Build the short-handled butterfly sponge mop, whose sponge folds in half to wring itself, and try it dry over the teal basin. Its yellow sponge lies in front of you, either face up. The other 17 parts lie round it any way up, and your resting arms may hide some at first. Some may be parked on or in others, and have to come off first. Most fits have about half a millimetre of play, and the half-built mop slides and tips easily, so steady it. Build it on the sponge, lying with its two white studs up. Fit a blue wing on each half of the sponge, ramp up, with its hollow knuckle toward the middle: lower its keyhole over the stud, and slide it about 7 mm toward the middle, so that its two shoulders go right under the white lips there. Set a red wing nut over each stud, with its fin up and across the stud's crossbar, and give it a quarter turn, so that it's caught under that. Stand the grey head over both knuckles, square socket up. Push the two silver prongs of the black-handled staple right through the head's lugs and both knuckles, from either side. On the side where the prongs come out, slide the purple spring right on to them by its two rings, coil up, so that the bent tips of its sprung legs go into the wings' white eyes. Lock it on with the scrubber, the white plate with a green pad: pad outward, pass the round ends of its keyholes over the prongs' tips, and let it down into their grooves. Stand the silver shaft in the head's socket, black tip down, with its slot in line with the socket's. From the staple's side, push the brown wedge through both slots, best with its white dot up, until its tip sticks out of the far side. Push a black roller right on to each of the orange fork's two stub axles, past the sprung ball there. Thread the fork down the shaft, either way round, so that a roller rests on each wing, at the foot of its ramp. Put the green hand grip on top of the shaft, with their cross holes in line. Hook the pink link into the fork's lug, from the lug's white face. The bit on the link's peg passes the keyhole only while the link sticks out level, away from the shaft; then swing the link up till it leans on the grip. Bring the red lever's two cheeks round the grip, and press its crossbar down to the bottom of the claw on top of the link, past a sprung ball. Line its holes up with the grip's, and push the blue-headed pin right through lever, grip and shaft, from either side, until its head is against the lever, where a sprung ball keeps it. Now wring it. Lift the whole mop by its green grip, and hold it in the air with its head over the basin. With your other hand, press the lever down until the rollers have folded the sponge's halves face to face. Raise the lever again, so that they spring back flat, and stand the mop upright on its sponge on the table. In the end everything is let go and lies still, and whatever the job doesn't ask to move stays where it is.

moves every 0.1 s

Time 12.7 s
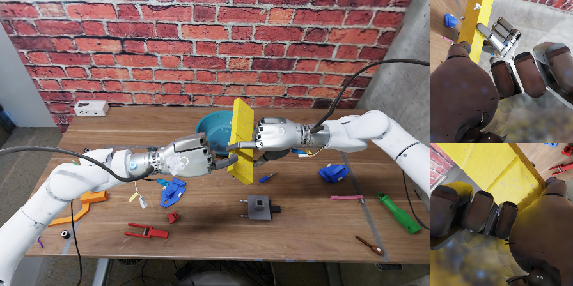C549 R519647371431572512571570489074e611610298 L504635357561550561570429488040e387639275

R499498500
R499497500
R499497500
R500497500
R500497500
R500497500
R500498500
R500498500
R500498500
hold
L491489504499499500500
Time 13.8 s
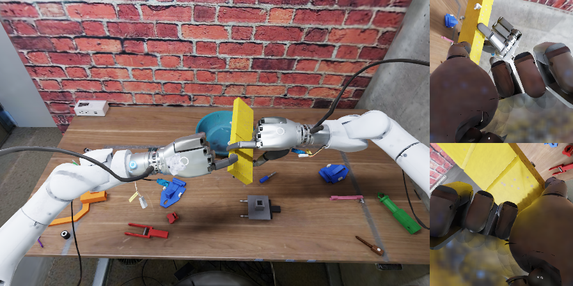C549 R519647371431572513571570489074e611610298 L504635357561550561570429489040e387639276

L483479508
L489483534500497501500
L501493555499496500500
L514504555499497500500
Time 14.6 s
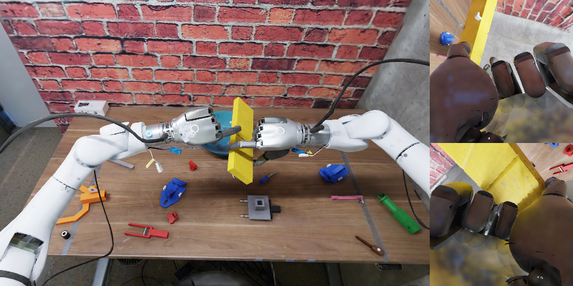C549 R519647371431571513571570489074e611610298 L508637383558552563570429494040e399639293

L503497505
L501496501
L500497501
L500497500
L500498500
L500498500
L500498500
L500497500
L500497500
L500498500
L500498500
L500498500
L500498500
L500498500
L501498500
hold
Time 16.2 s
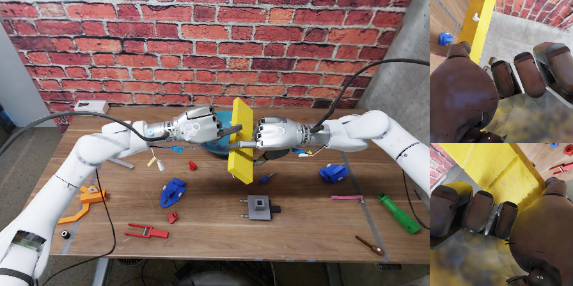C549 R519646371431571513571570489074e611610298 L509637384558552563570429494040e400639294

hold
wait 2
L504503505499500500500
L508506509
L510510511
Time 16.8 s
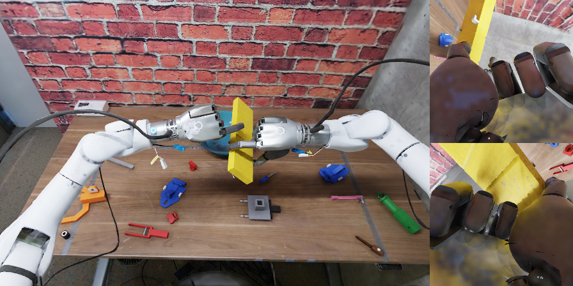C549 R519646371431571513571570489074e611610298 L511638386558552563570429494040e401639296

L510509510
L508507508499499501500
L506505506
L505504505
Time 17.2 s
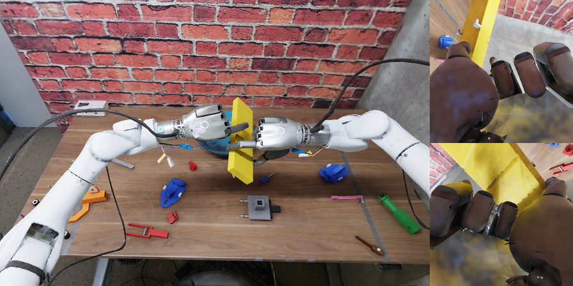C549 R519646371431571513571570489074e611610298 L514639388557553563571429495040e404639298

L504505506
L503504504
L503504504
L503505504
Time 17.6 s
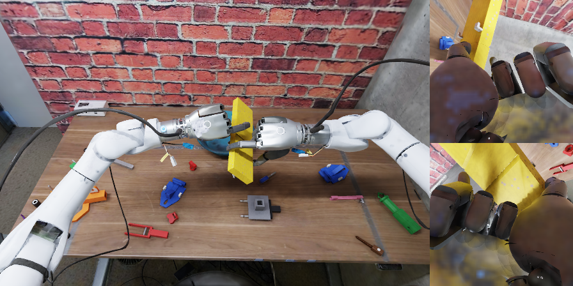C549 R519646371431571513571570489074e611610298 L515641390557553563571429495040e406640299

L503504504
L502503502
L501501501
hold
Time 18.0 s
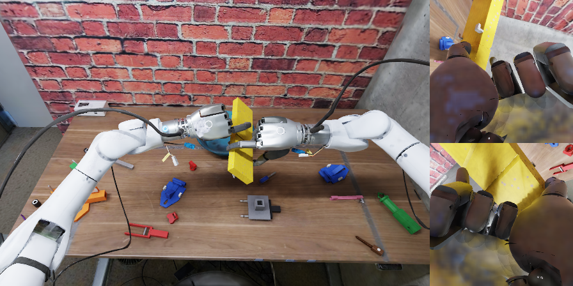C549 R519646371431571513571570489074e611610298 L516642391557553563571429495040e407640300

L500501501500500500460
L500502501500500500460
R500502500 L500500500500500499484
R500502499 L500500500500500500484
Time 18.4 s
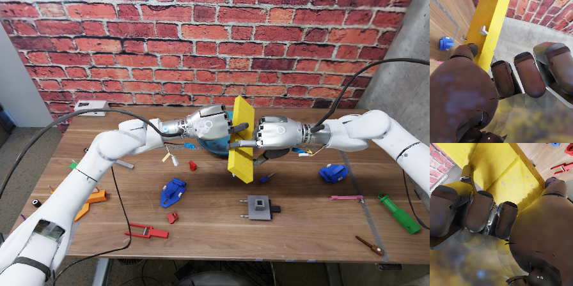C549 R519646371431571513570571490074e611610298 L516642391557553563571429495019e407640300

R500502499 L500501500500500500483
R500502499
R500502499
R500502499
R500502500
R500502500
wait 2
R499500500
R500499500
R500498500500500500522
R500499500500500500522
R500499500500500500519
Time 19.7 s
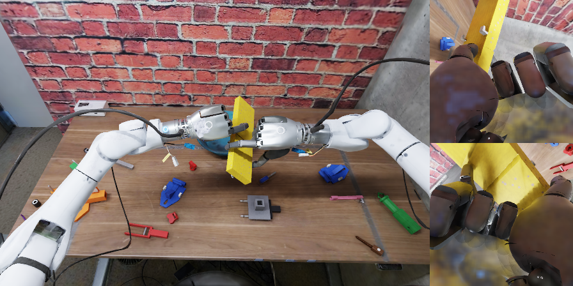C549 R519646371431571513570570489088e611610298 L516642391557553563571430495019e407640300

hold
hold
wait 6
R511489499 L496505498500500501490
R522478497 L492511496501501503490
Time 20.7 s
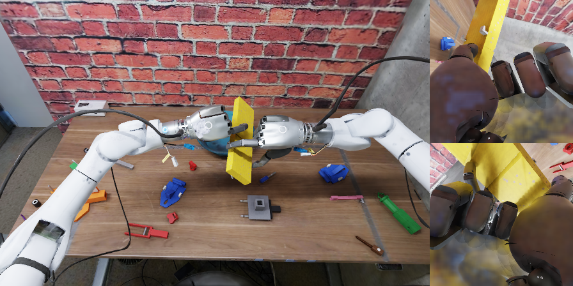C549 R521644370431571512570570489090e613609296 L515643391557553563571430495019e406640299

R531485510504511499460 L487520492501501505490
R534500523507521497460 L485526489501501507490
R539516528504526496473 L483531487501501508490
R538521530501527496492 L482531487501501508490
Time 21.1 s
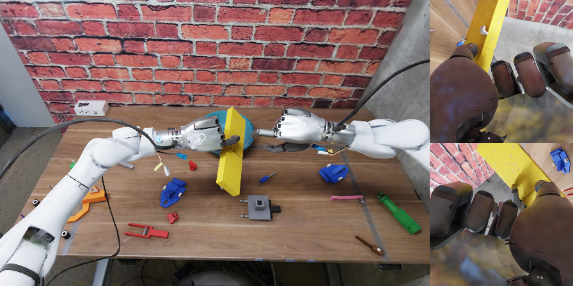C549 R536643381441572537568569474043e622607283 L509653387552557563577437493019e402640296

R542520529498527496500 L482530487501501508490
R545519525496526496500 L483530487501501508490
R550519520494525496500e511497469 L483530487501501508490
R552520515492524496500e509495472 L483531487501501507490
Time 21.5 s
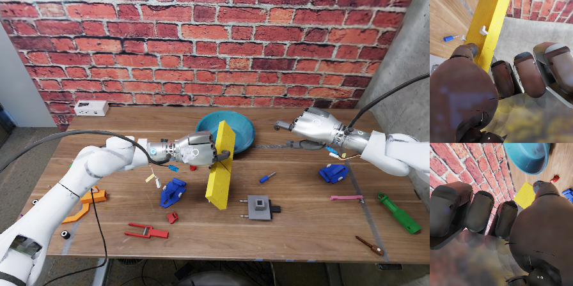C549 R553649390460577550558564449040e626605272 L503663384547561564583445491019e398639292

R542517508493518497500 L483530487501502507490
R531513503494512498500 L482531486501502508490e486492490
R533514500493514498500 L482530487501501508490e486491490
R543517500491517497500 L482531487501501508490
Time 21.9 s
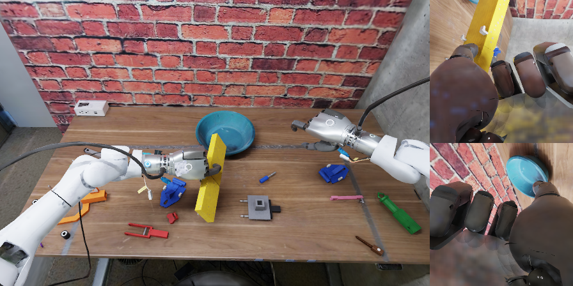C549 R568654393475583550546556431040e628604264 L494676379541564565588455489019e392637287

R555524493487522497500e501521470 L483530487501501508490
R566529487483525497500e501518468 L483531486501501508490
R572533478479528497500e501511465 L483530486501501508490
R575534470477529497500e501515465 L482531486501501508490
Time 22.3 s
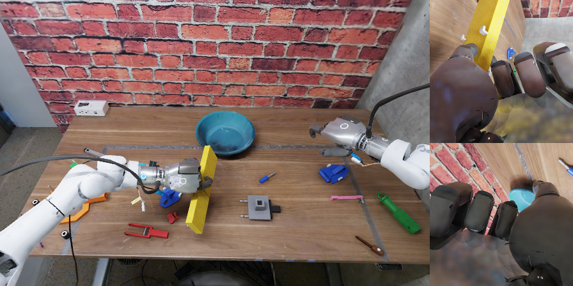C549 R586662390489591540529541414040e628609256 L487687375534567566593465487019e389636283

R570534460475529497500e501522466 L483530486501502507490
R562530454475526498500e500526470 L483530486500502507490e492492493
R539520459481519500500 L485526488500501507490e492492495
R523512468485514500500 L486522490501501507490
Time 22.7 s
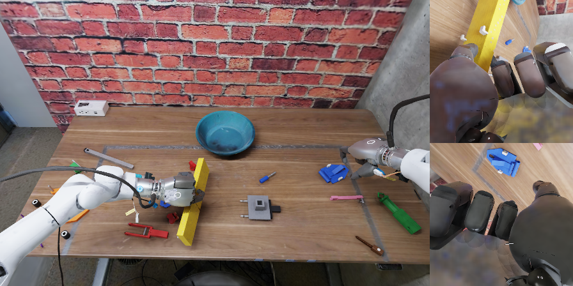C549 R607672374500599511498511401040e628617247 L481698370529569566595474485019e386634280

R512508475488510500500 L491515494501501504490
R507506480490507500500e497517498 L493513494500500503490
R502504489495503500500e497518500 L495508496
R499500500 L497504498
